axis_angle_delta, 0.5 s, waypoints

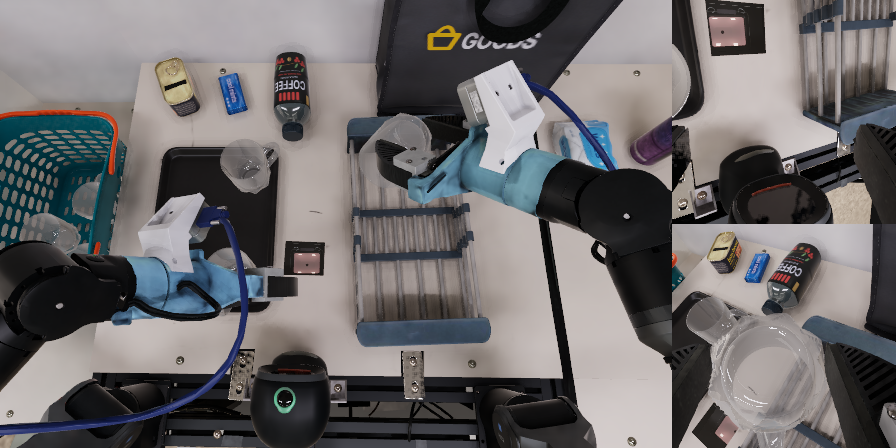R 344 -111 392, 57 59 -57, 55 -79 -27, 67. L 168 80 321, 11 -49 -87, -4 -87 49, 93. Camera 108 -28 832, 28 1 -96, 1 -100 -1

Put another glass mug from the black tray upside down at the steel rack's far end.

right position: 2.2 0.0 -5.5; rotation: -0.91 -0.21 0.35 19.2; gripper: 2.6
left position: 2.7 6.9 -3.5; rotation: 0.74 -0.55 -0.38 34.4; gripper: 9.3
